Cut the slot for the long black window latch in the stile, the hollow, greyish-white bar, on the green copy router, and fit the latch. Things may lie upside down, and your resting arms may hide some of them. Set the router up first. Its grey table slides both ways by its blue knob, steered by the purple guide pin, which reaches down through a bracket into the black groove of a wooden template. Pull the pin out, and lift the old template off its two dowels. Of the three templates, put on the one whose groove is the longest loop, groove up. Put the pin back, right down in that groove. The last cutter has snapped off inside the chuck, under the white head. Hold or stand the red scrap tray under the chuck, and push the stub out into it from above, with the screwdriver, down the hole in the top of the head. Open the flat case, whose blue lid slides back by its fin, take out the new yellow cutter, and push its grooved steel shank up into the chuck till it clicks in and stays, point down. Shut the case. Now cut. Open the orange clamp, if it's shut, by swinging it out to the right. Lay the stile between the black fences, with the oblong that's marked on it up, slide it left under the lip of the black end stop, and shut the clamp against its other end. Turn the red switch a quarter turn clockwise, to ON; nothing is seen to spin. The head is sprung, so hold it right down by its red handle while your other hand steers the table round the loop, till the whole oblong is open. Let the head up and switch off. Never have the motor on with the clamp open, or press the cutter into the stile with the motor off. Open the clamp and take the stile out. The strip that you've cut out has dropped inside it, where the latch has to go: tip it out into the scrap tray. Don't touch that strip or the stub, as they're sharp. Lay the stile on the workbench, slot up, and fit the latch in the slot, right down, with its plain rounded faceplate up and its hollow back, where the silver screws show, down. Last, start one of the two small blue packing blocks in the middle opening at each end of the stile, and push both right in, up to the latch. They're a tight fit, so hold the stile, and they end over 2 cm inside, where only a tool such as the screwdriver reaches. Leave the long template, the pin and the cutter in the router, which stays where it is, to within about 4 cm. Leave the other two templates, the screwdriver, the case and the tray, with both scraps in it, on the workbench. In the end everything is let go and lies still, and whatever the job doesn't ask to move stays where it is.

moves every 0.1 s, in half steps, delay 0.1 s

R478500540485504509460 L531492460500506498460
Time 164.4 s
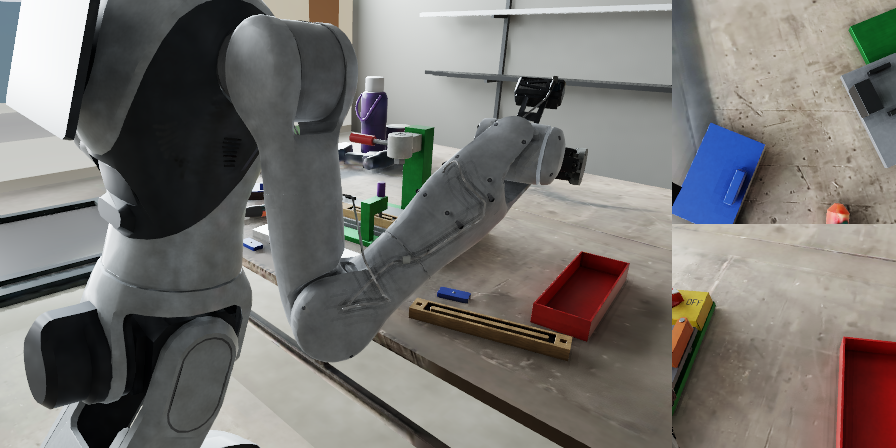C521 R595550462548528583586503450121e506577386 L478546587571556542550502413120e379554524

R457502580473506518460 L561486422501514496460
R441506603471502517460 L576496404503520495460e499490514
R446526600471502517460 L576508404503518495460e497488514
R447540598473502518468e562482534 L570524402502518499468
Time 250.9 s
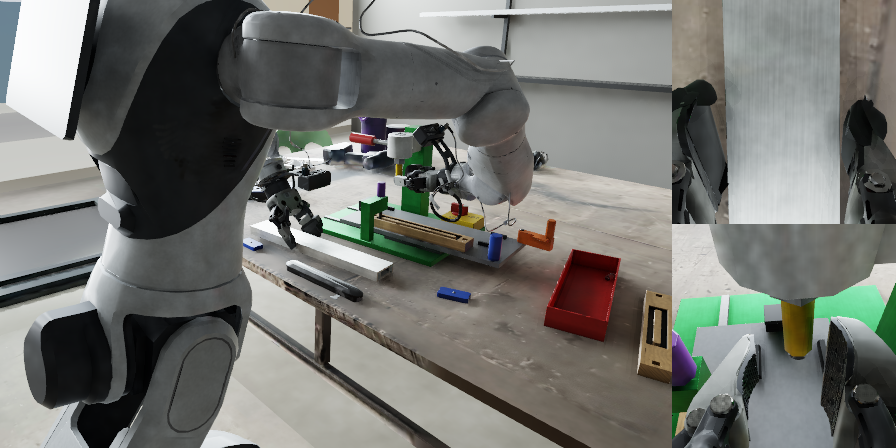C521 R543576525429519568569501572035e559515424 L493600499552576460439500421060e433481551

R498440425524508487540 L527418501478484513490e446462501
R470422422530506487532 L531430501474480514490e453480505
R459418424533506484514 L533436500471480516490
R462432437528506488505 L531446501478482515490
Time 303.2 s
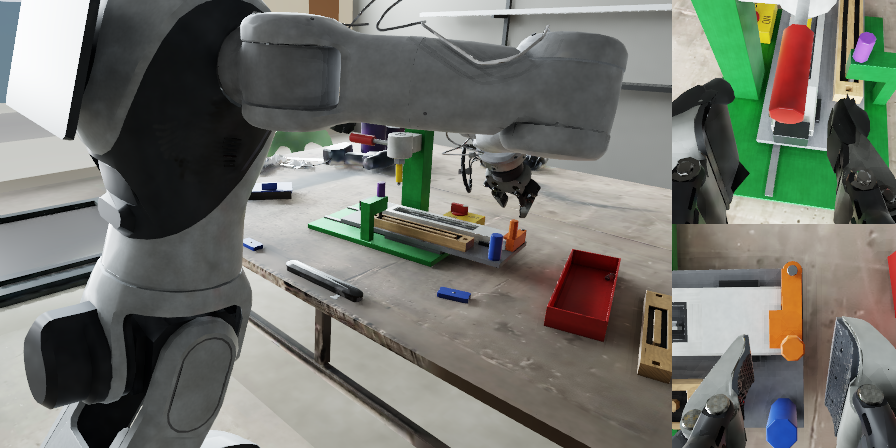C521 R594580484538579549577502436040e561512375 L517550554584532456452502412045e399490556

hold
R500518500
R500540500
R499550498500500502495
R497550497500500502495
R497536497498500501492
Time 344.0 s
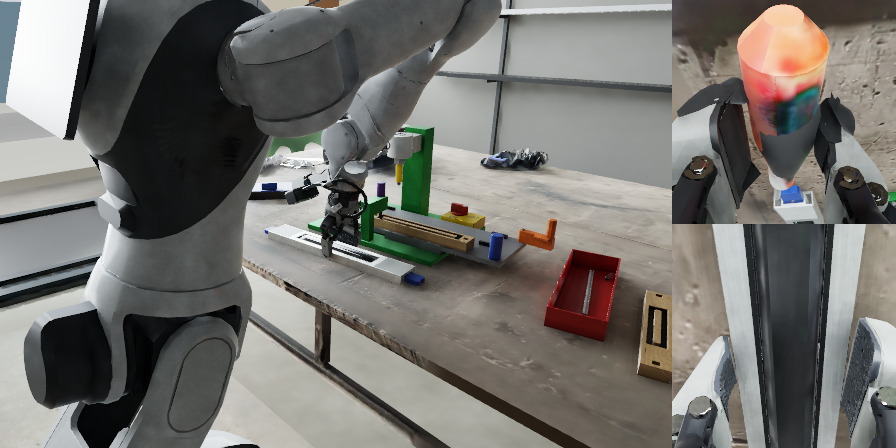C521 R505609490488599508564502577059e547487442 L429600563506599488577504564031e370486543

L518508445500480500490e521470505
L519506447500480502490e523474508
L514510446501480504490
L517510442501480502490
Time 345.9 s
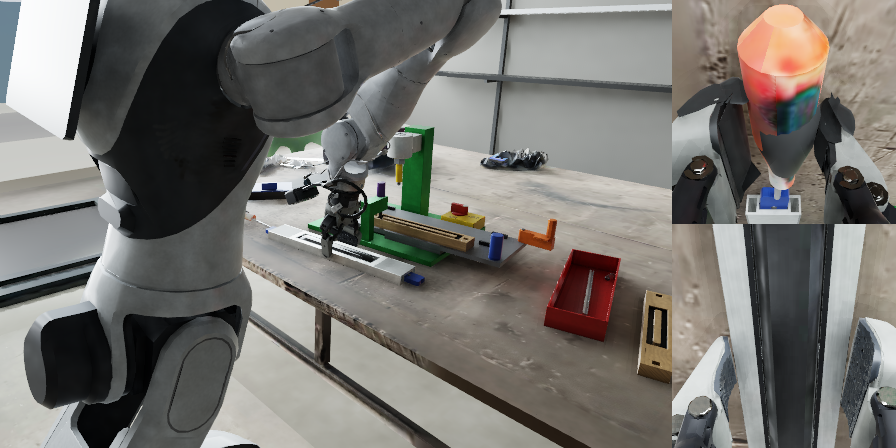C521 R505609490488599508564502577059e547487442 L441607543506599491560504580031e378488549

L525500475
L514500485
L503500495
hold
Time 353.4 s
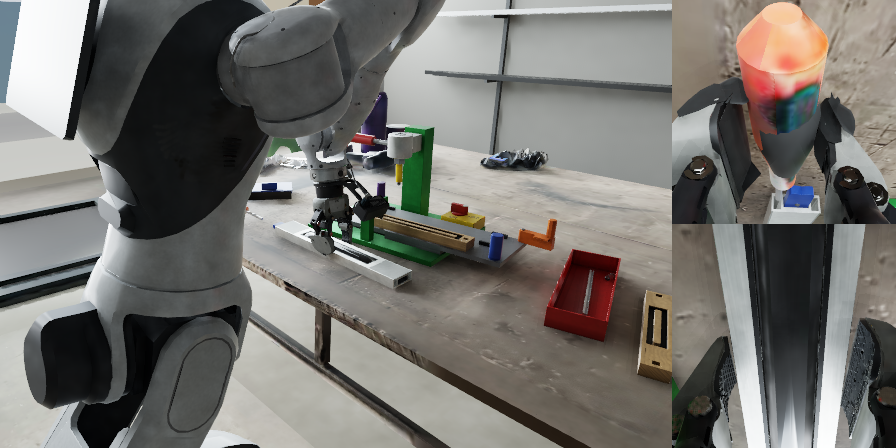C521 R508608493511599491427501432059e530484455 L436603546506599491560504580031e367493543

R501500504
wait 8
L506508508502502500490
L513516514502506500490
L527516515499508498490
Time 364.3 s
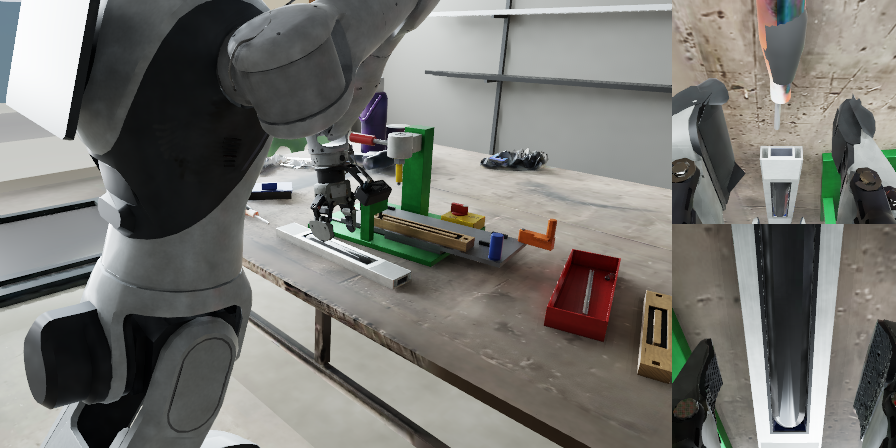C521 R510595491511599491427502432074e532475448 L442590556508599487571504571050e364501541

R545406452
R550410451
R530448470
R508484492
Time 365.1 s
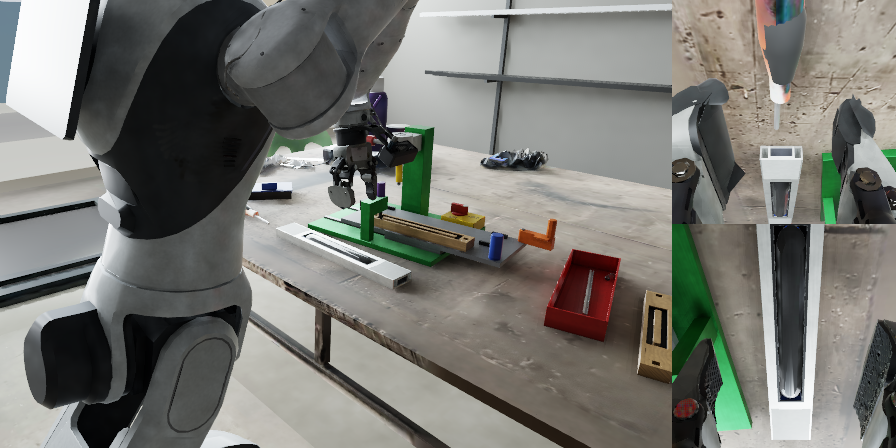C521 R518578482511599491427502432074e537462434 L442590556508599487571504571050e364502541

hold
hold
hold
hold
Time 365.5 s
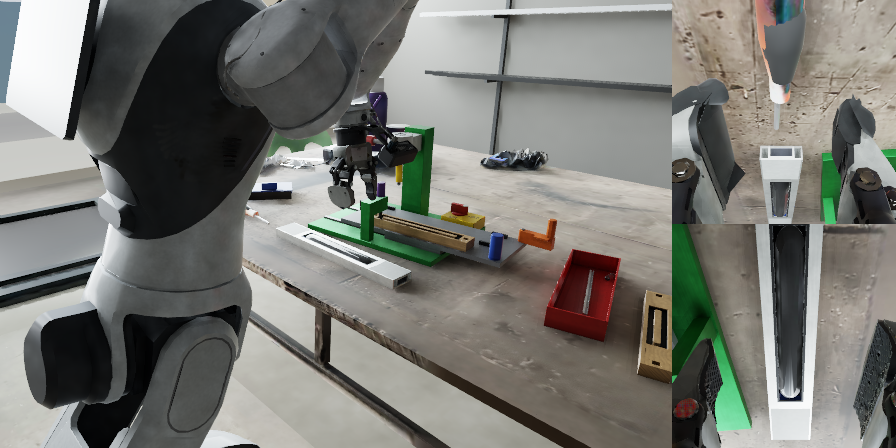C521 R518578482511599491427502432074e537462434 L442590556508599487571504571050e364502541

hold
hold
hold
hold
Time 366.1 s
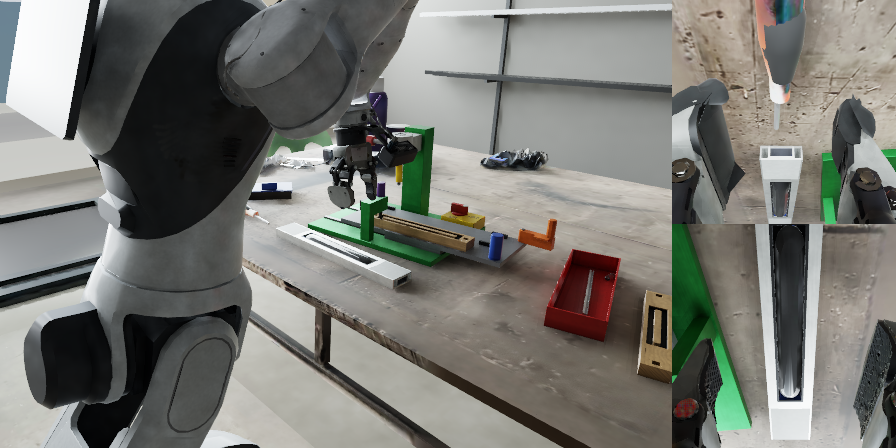C521 R518578482511599491427502432074e537462434 L442590556508599487571504571050e364502541

done
